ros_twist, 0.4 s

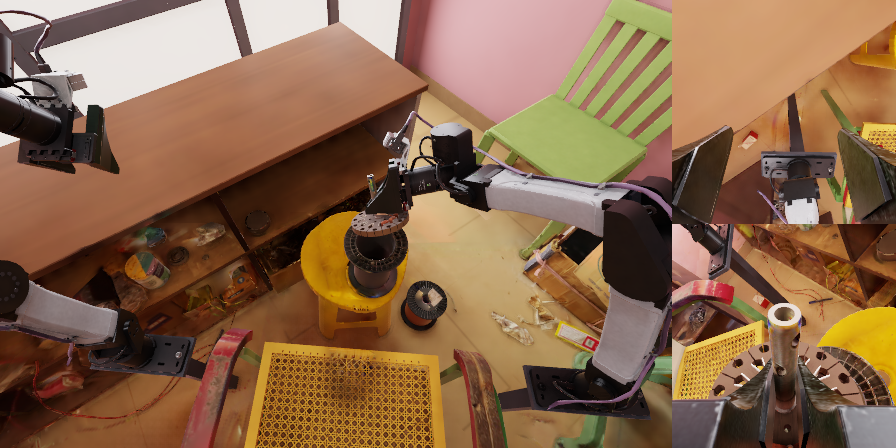R 314 -23 321, -9 96 -25, 86 -5 -51, 14. L 274 508 464, 46 -1 -89, 2 -100 2, 87. Camera -92 -2 883, 53 8 -84, 8 -100 -4

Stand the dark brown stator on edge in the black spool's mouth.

right_twist: {linear: {x: 0.013, y: -0.003, z: -0.042}, angular: {x: -0.36, y: 0.49, z: -0.34}}
right_gripper: {position: 0.000}
left_twist: {linear: {x: 0.000, y: 0.000, z: 0.000}, angular: {x: 0.00, y: 0.00, z: 0.00}}
left_gripper: {position: 0.087}
